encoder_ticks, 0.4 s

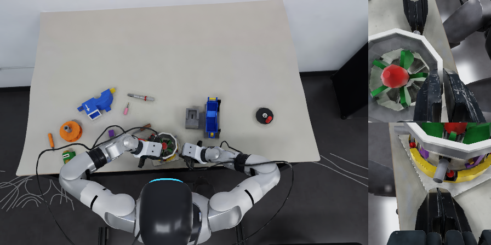R joints -51 -60 89 -13 50 2 14, 222 -23 15, 14 77 -63, 98 -18 0, 0. L joints -62 70 -80 -19 -42 14 -47, 209 54 60, -14 -64 -76, -98 21 0, 5. Camera -10 -36 1051, 34 0 -94, -1 -100 -1
1467,1368,3065,1895,2618,2071,2213,0,1338,2847,1138,1837,1569,2207,1512,5

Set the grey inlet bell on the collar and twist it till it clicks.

1467,1368,3067,1892,2615,2078,2204,0,1338,2849,1139,1837,1571,2205,1507,20
